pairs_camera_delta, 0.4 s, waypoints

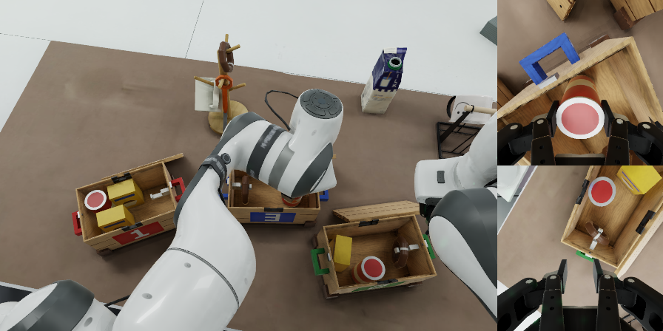R 356 133 639, 13 55 82, -51 -68 53, 34. L 118 53 858, 0 45 89, -52 76 -38, 53. Camera 880, -1 -45 -89

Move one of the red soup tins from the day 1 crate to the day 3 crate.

R: position x=+0 y=+0 z=+0 grip=+1 | L: position x=+0 y=+0 z=+0 grip=+17
